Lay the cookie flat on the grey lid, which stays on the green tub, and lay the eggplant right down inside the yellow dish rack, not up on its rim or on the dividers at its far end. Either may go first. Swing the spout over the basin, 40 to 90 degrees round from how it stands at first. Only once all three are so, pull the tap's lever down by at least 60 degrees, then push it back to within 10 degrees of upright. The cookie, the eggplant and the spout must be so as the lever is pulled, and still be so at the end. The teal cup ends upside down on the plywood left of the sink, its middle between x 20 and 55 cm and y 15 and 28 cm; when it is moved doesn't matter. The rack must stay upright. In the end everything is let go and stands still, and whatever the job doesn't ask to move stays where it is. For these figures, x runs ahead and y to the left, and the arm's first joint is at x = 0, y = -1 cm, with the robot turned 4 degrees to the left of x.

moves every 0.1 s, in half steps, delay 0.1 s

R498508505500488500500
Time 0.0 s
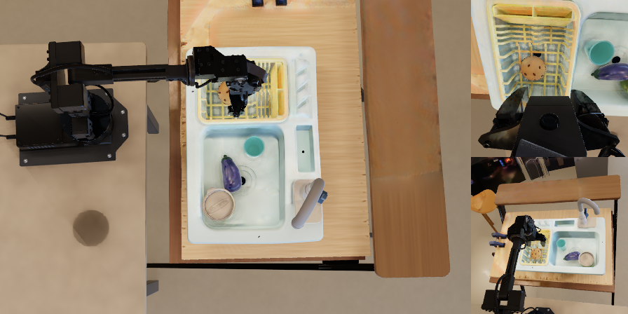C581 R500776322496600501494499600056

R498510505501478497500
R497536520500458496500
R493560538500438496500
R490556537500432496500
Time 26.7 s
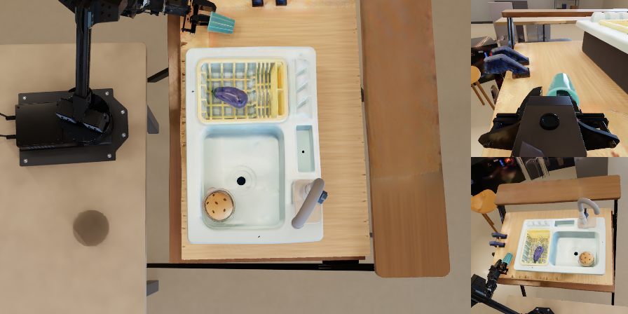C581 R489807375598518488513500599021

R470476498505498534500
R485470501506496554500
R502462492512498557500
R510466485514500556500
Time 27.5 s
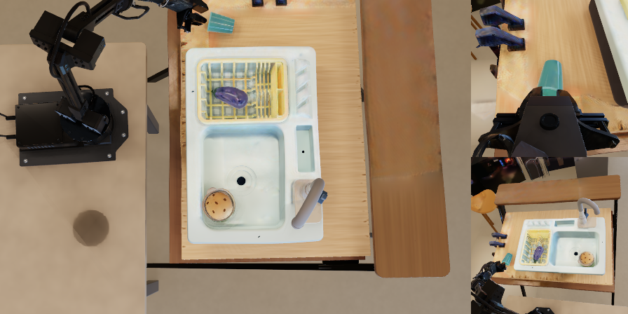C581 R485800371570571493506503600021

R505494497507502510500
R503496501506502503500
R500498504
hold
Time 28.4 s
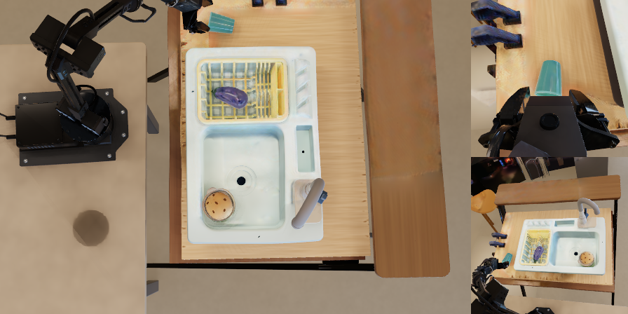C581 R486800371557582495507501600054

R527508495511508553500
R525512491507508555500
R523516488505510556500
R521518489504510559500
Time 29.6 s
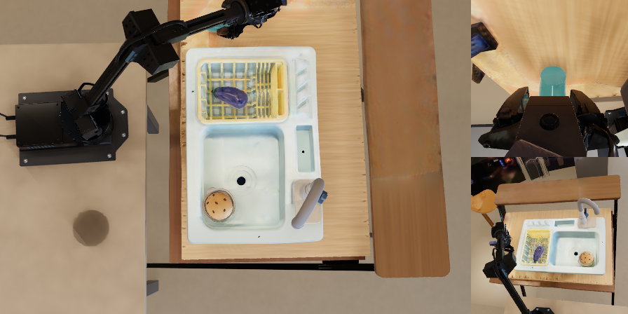C581 R495806371444582511518499598055

R503518496503502530500
R501514497500500521500
R499506498499500512500
R498504501
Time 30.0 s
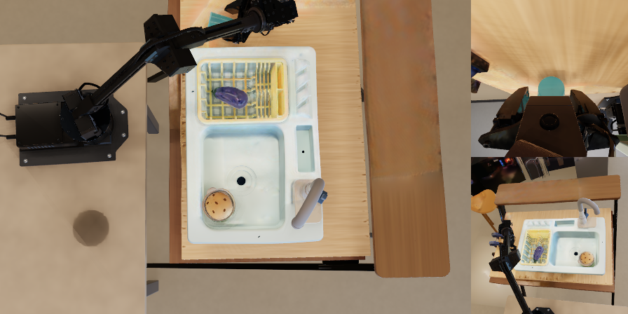C581 R496809370430570512518501598055

hold
hold
R496502497
R496502500
hold
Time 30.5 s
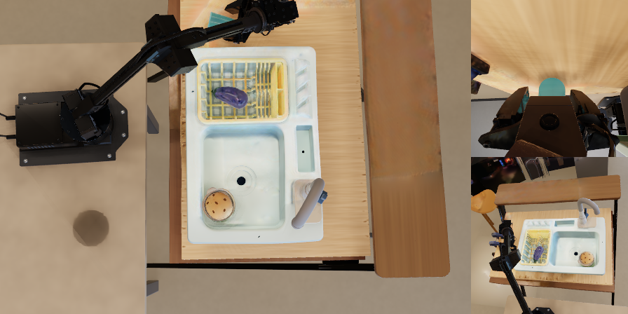C581 R496809370429570512518501598055

hold
hold
hold
R500500500500500500460
R502500499500500500460
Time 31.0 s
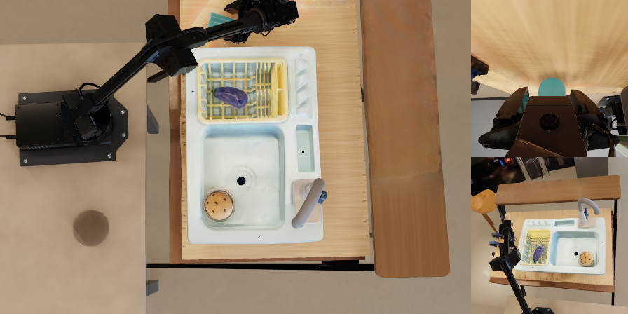C581 R496809370429569512518501598048

R500500500500500500460
R500500500500500500468
R500500500500500500468
R500500500500500500468
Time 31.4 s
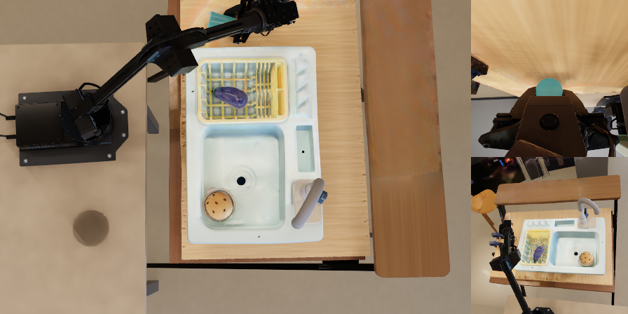C581 R496809370429569512518502598033

R502494499499500489490
R502486499496500480490
R503478501492500459490
R504470500489498442490
R506470499488498436490
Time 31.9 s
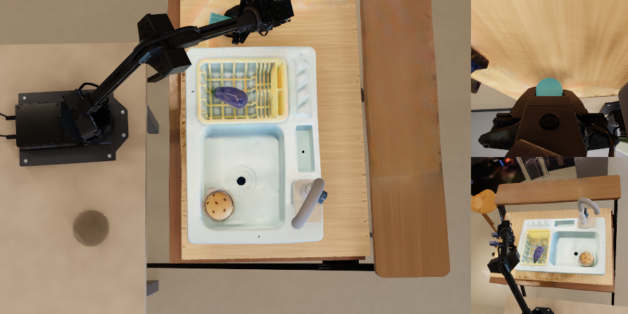C581 R497808369441580511520501598033

R502474504491496437490
R502478504491496437490
R502480504489498438490
R503484501489496438490
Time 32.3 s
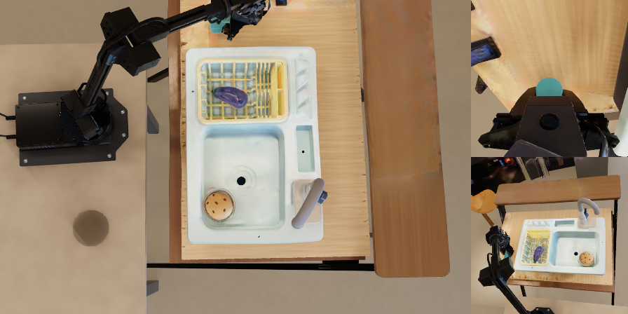C581 R498804369480598503521501598033

R504486503489494438490
R502490504490494439490
R501492506490494439490
R498498505488494440490
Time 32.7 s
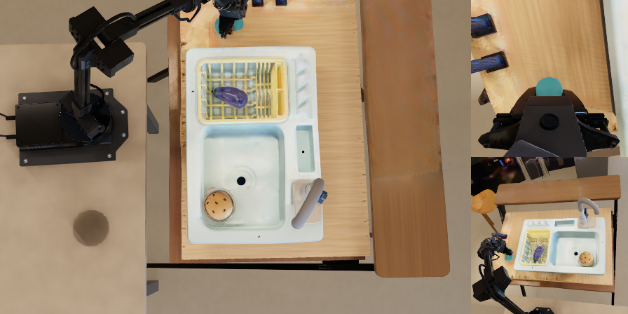C581 R500802368524597494523501597033

R498500508489492442490
R498504508489492442490
R498506508489492442490
R492510511492490464490
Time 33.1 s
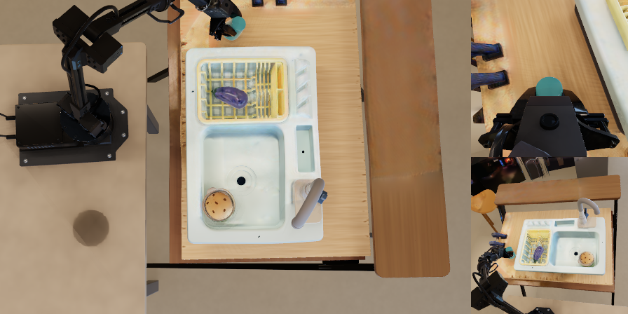C581 R501801367563576486524498597033

R491512509493490483490
R496510505495494491490
R497506504
R497504504
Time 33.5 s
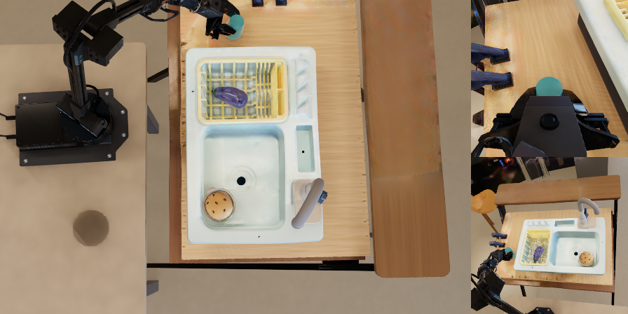C581 R501802368573567486521498598033

R497502504
R496504502
R496504502
R497502504
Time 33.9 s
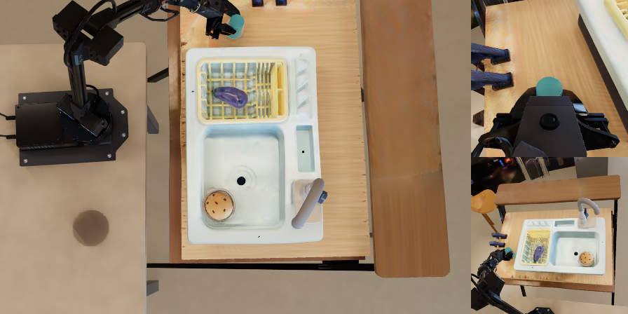C581 R501803368574566486520498598033

R497502504
hold
hold
R498502501500500500514
R498502501501500502514
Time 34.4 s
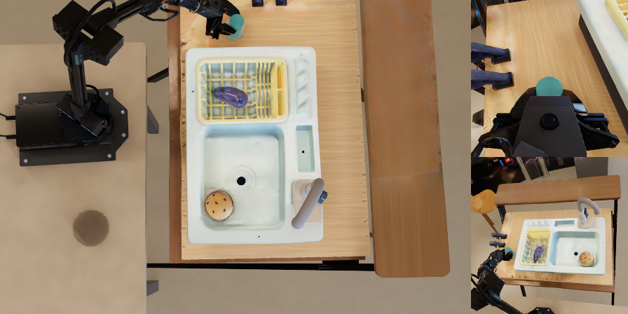C581 R501803368574566486520498598033

R498502501500500500512
hold
hold
hold
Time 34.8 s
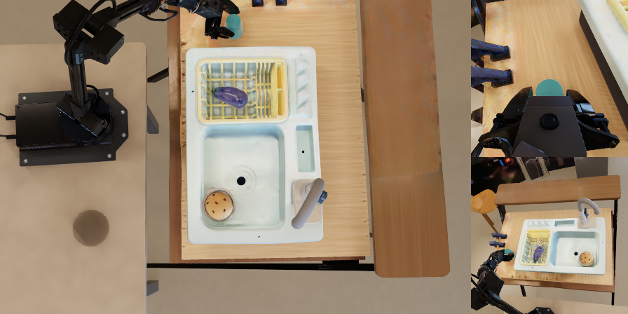C581 R500803368574566486519499598046

R502496499
R496478502
R494458501
R489430497496494505500
R487398493492488507500
R502396458494488506500
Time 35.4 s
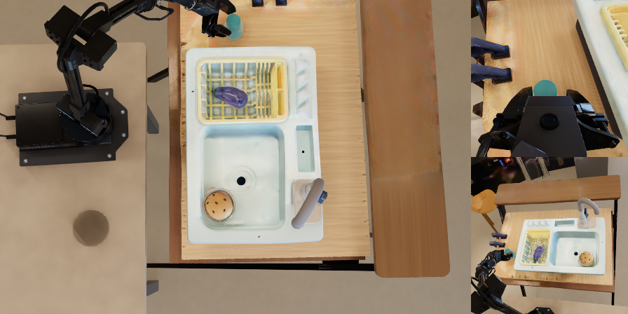C581 R498796367572568485515506599046

R513410423494488506500
R521426396494490506500
R529436380495492507500
R528438378495494507500
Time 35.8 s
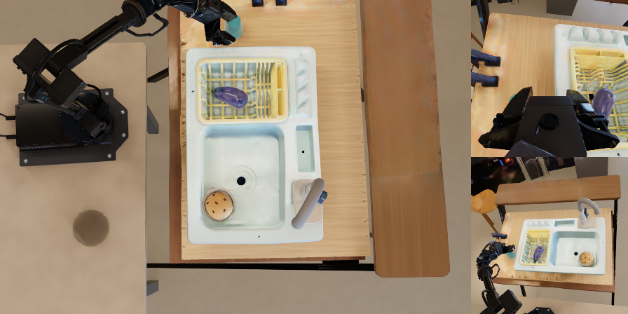C581 R500780354569571489500516599046

R529438380494494506500
R528440378493494504500
R530436379493494504500
R529436377492494502500
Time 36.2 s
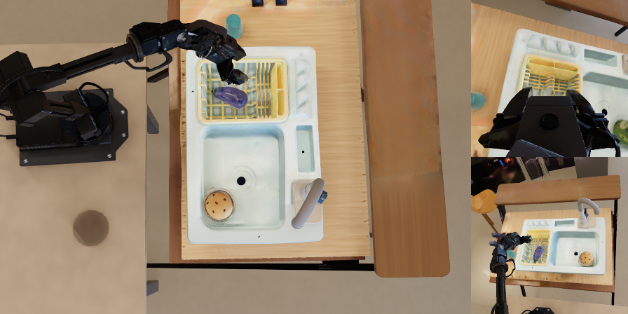C581 R505770332564576490486524596046

R528436376490494503500
R524440371489496506500
R525442373490496507500
R525446373490494507500
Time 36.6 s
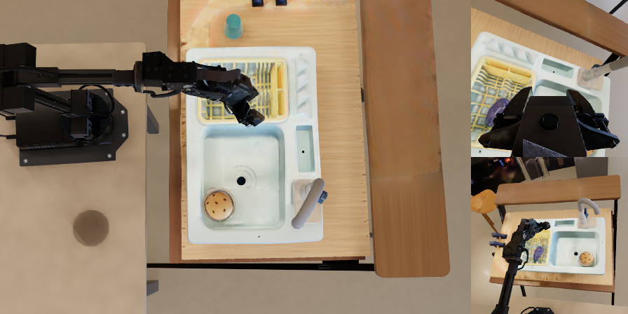C581 R511756309564576490476532592046

R526452375489492508500
R524452376490494510500
R524452376489494508500
R531466381489490508500
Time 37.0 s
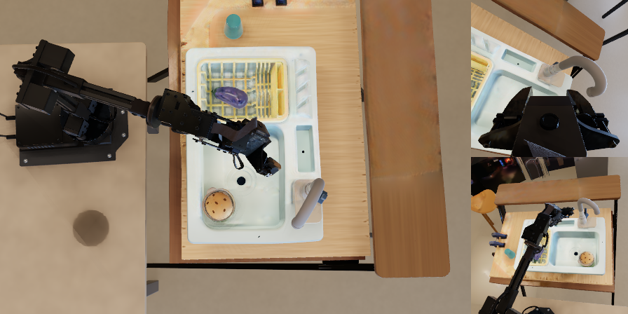C581 R515745289560579488466538586046

R535478384490488510500
R541522416490488510500
R548564449491490509500
R542564477497494506500
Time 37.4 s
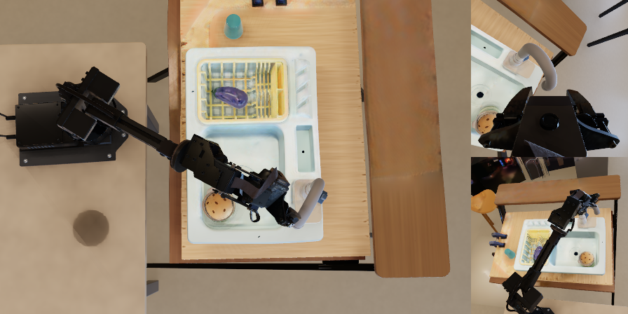C581 R522740268556581485457544578046

R536552487
R525530496
R517518498
R511508499
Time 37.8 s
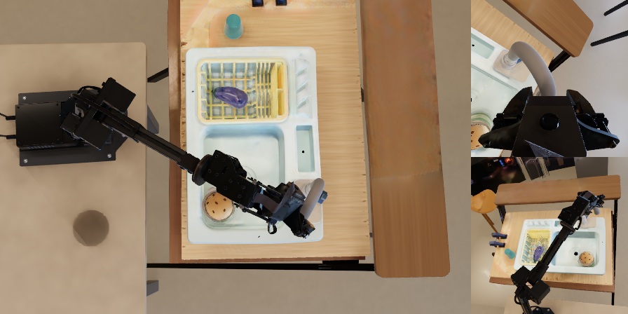C581 R529751264554583486454543578046

R504504500
hold
hold
hold
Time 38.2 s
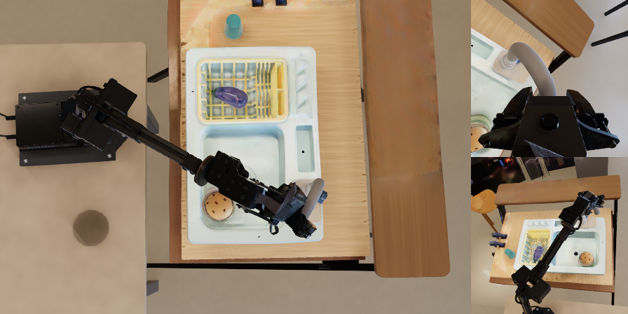C581 R529752264554583486454543578046

hold
hold
hold
hold
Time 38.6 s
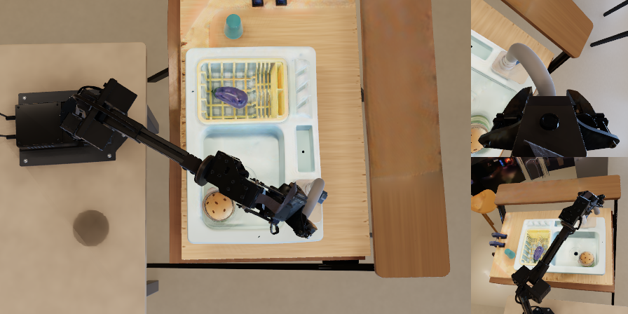C581 R529752264555583486454544577046

R494504506504506498486
R487504514508514498486
R476502527516526496492
R470492537522536490500
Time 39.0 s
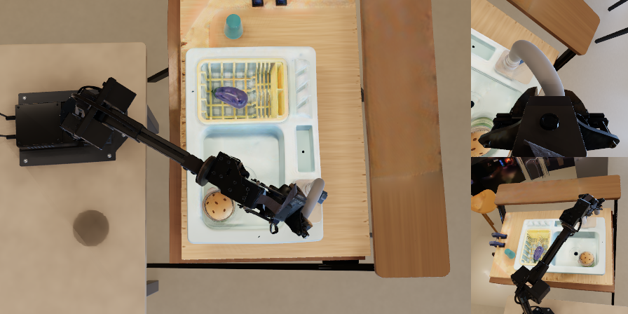C581 R528756265553584486459539582033

R469490544525538491500
R477488546527540492500
R485490549527540492500
R491490550527540490500
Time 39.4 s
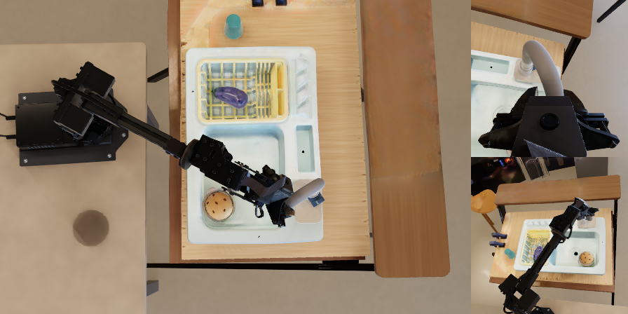C581 R523755271553584485490523597032

R498492551525536491500
R504490550525532491500
R508494541517522493500
R507494530509512495500
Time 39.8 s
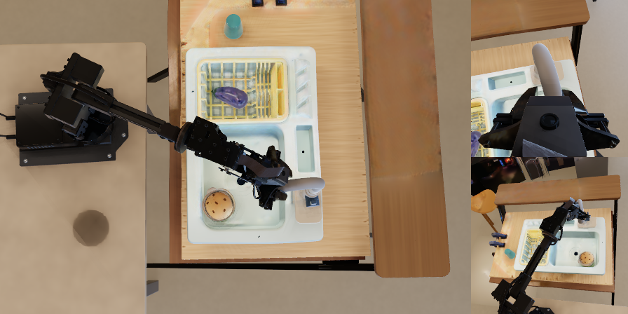C581 R522755278553584485520505598032

R496484514505504497500
R487472500
R470450498
R456434499
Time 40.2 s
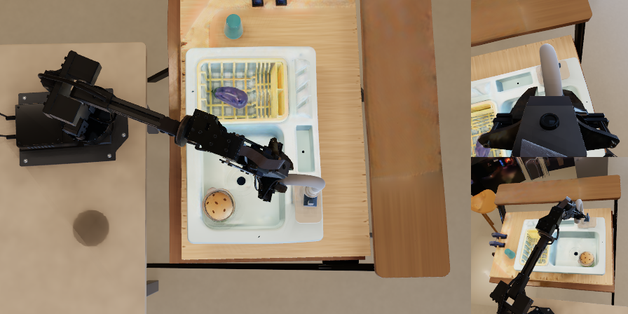C581 R521753281552584485523503597032

R463448474526530497500
R475476445549556499500
R487502425557566501500
R496522425559566504500
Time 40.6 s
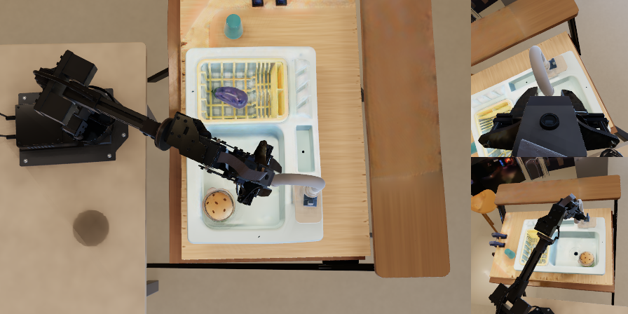C581 R515743276552585491544482588032

R513540443560564506500
R525548457561564504500
R536560474561562504500
R541566478560562506500
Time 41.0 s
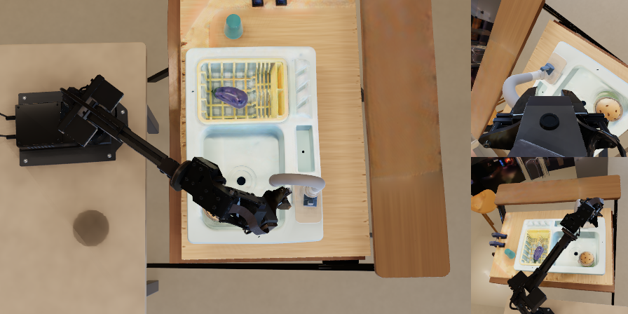C581 R519751266549587505577454544032

R543566486559562504500
R543562488558562503500
R540562503535536502500
R541560517512510501500
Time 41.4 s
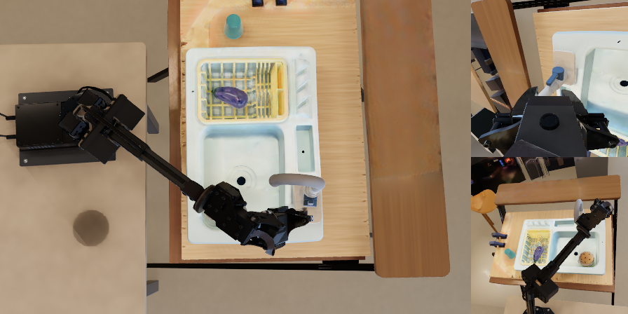C581 R526761265552584518586449491032

R530542522507502501500
R520526521
R511514512
R505502504
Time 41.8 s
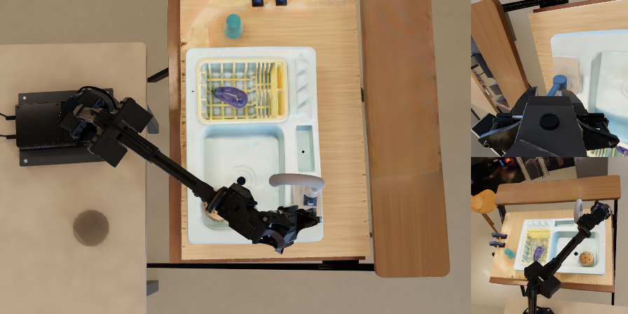C581 R532770266552583518585450484032

hold
hold
R504506503
R506512503502498499500
R512520509502492499500
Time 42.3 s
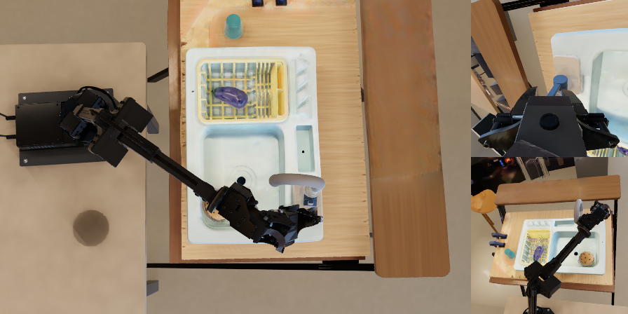C581 R532771266553583518585450484032

R515530515503490501500
R515532515502488499500
R513532516501486497500
R491518509501494488500
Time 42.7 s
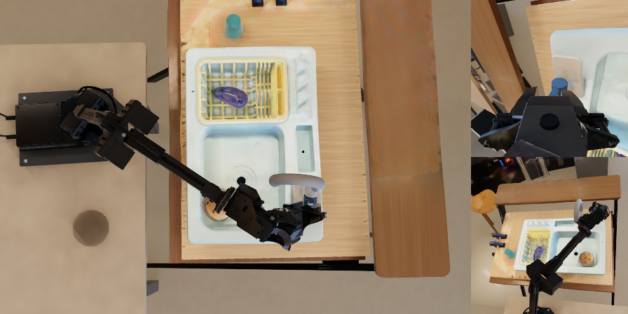C581 R534776268552583522586450488032

R475508509500498479500
R466508505500500475500
R466498500497502470500
R468506499497502470500
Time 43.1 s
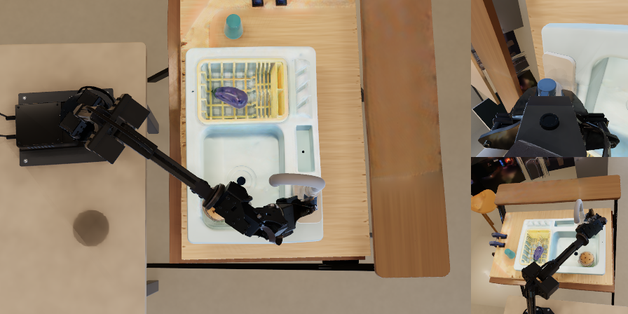C581 R533782272560576525580440492032

R472512499497502465500
R477516494499504469500
R481518494500504475500
R490512494499504482500
